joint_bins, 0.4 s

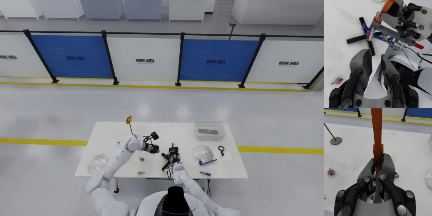R joints -69 -76 46 -107 -80 34 30, 508 -27 233, 94 23 -24, 23 -97 -1, 14. L joints 31 -49 -44 -89 6 -23 -66, 480 86 264, 15 -74 -66, -83 -46 33, 17. Camera -101 44 1323, 70 2 -71, 3 -100 0

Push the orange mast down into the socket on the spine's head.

126 128 128 133 130 127 122 0 128 128 128 128 128 128 128 36
